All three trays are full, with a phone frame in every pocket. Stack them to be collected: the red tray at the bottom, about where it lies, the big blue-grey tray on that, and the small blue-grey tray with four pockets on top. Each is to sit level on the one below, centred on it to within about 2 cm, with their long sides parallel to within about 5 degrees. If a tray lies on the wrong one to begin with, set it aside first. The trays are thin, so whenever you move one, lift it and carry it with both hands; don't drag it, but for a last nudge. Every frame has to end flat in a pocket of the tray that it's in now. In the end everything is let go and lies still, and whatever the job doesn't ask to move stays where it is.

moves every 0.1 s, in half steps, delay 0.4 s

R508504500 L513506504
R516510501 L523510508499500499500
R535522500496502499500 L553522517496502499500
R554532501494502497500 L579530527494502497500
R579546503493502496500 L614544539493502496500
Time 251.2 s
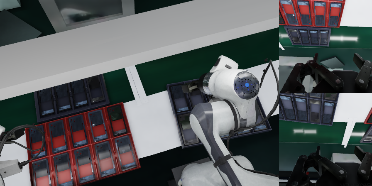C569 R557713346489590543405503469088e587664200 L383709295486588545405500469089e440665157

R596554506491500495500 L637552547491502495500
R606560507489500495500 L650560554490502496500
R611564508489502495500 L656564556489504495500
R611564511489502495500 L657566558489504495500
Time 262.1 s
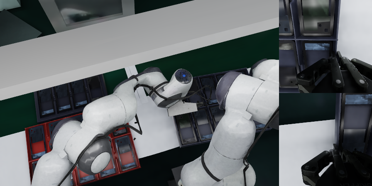C569 R660793351501600496402500482008e582654306 L541792348499600499402499480008e454681280

R355482514510496501491 L354492503504502496492
R357482511510496501491 L357488500506502497492
R357480511513496501491 L358484499507502496492
R359480507513498501491 L360480497507502496492
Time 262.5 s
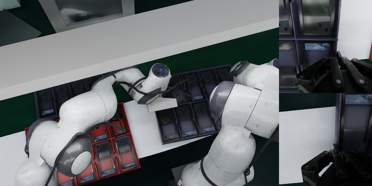C569 R636790354500600495402499481008e575647295 L517788351498600498402498479008e442670278

R357480506513498504491 L360478494508504497492
R359482501513498504491 L360476491508504497492
R357482500513498504491 L360476489508504497492
R358482496513498504491 L361476484508504497492
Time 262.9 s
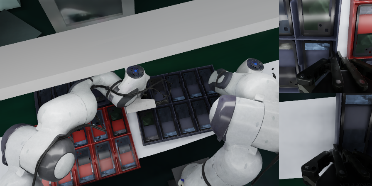C569 R612790354502600494402500479008e573642285 L493790349498600497403498477008e431662273

R358482493510498504491 L359478483508504497492
R360480489510498504491 L362476480510504498492
R362480486510498504491 L363476476510504498492
R364482479509498503491 L365476474511504500492
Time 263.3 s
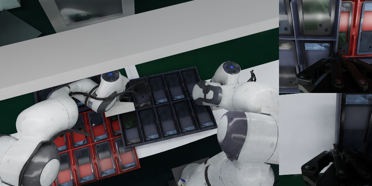C569 R589790351502600495402501478008e576640276 L470790345499600496403498476008e423654265

R363482473507500504491 L365474471511506500492
R365482466507500504491 L366474467511506500492
R365484463507500504491 L367474466511506500492
R367484457507500504491 L369474461513508501492
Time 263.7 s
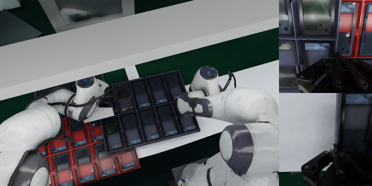C569 R566790347502600496403501476008e576639271 L447790338500600495403499474008e418649256

R367484452506502505491 L369474461511508502492
R368486444503502506491 L370472457513508504492
R369486437503502506491 L370472454513508504492
R371486433502504507491 L370472451513508504492
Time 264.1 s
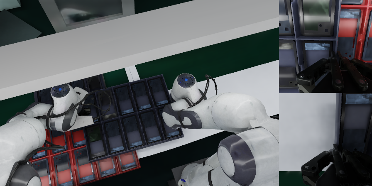C569 R544789339502600497403502475008e573638269 L426790328501600495404500472008e417644247

R371488427502504507491 L371472450511510505492
R372490423500504506491 L374472447511510505492
R375492420500504506491 L374474447511510505492
R377496423499504504491 L378478446511510505492
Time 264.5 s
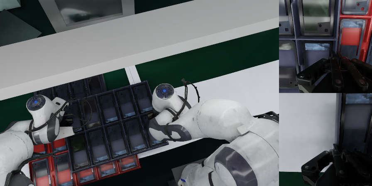C569 R524789329503600499404503473008e570638267 L406790316502600495404501471008e417641239

R379502424 L380482447513508507492
R392512434 L393490459513508507492
R404522442 L404496470513510507492
R425532460497504503491 L423504491512510508492
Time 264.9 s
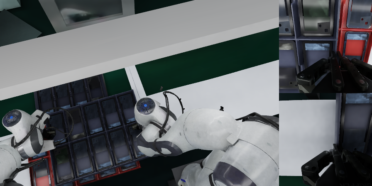C569 R506788316502600500404502472008e566638265 L388790301503600495405501470008e418639232

R440538471496506502491 L438510507512512508492
R459540486496506502491 L456516527509512508492
R469540492496506502491 L466520539509514508492
R474534498496506502491 L470520546507514507492
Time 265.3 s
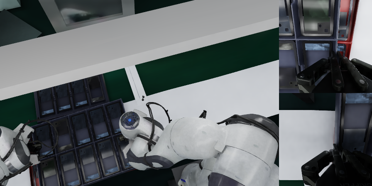C569 R492789304501600501404501471008e560638265 L374791287503600496405502469008e417639229

R476528496496506502491 L473520549507514507492
R474518498496506502491 L473512549507514507492
R474510498496506502491 L472504550507514507492
R474504498496506504491 L472498550507512507492
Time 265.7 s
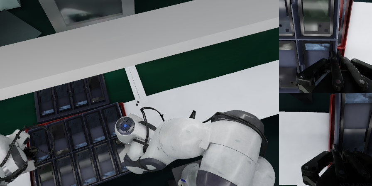C569 R489794302501600502404501471008e553640267 L371794283503600497405502468008e414639229

R473502499496506504491 L470494552507512507492
R473500499496506504491 L470494552507514507492
R473500499496506504491 L470494552507514507492
R477502501 L476496546506512505492
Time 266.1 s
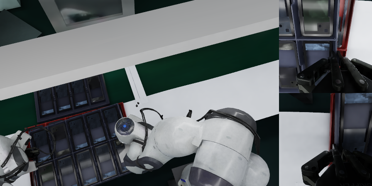C569 R489797302502600501404502471008e550641269 L371797283503600497405502468008e412640231

R483502503 L484500534504508504492
R490502505 L492504520
R496500504 L500504508
L504502501
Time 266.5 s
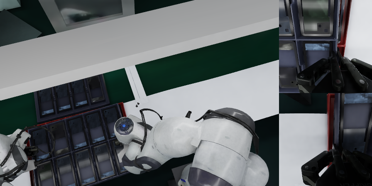C569 R487797301501600500404501474008e549641269 L369796286501600499404501471008e411640232

R501496501 L506498497
R500496500 L504496496
R500496500 L504496496
R500496500 L504496496
